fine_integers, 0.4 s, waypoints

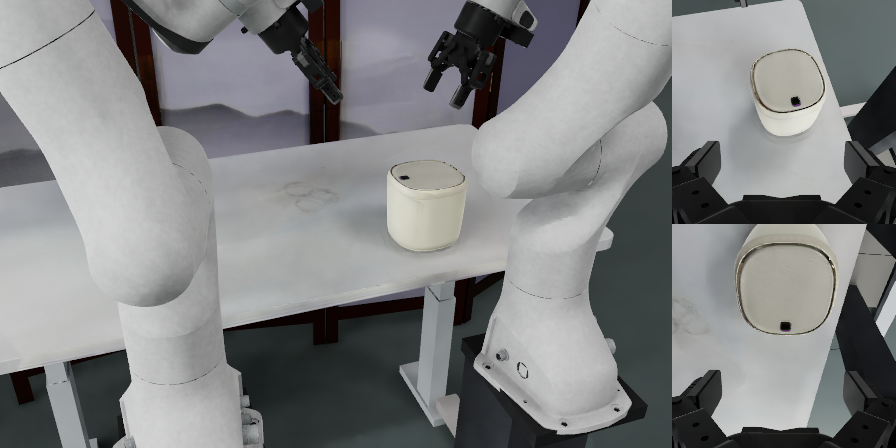R 380 -269 279, -3 47 -88, -100 -7 0, 85. L 419 -85 298, -13 -60 -79, -98 21 0, 85. Camera -666 281 705, 82 -28 -51, -32 -95 0
37958,-26884,27853,-20223,18910,5040,8467,41911,-8451,29811,16157,-19949,5584,8492

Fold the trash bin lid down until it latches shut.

done
